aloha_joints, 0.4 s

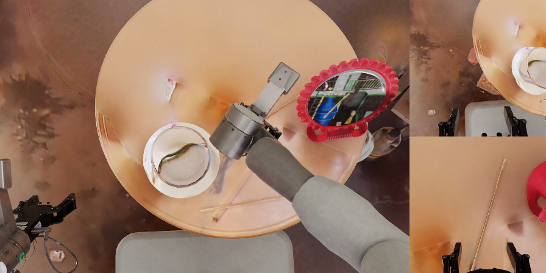R joints 28 9 -58 -56 92 -2 -68, 438 -140 48, 31 -27 -91, -66 -75 0, 70. L joints 48 82 13 -129 -86 0 29, 260 278 201, 54 -20 -82, -2 -97 23, 69. Camera 147 -3 1199, 22 -1 -98, -4 -100 0
[0.839, 1.429, 0.226, -2.252, -1.495, -0.003, 0.512, 0.98, 0.482, 0.149, -1.016, -0.978, 1.611, -0.029, -1.193, 1.00]

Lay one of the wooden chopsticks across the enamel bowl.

[0.839, 1.429, 0.226, -2.252, -1.495, -0.003, 0.512, 0.99, 0.487, 0.121, -1.019, -0.928, 1.611, -0.049, -1.181, 0.86]
